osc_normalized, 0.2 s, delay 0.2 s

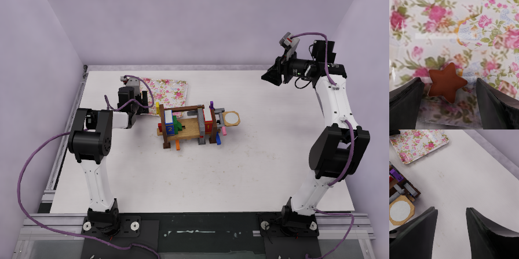R 470 -241 275, 55 75 -37, 79 -62 -7, 35. L 520 273 23, 86 1 -52, 1 -100 1, 68. Camera -189 24 952, 53 -1 -85, 0 -100 0

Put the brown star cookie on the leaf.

[0.000, 0.000, 0.000, 0.000, 0.000, 0.000, 0.17, 0.002, 0.000, -0.005, -0.003, 0.006, -0.003, -0.48]
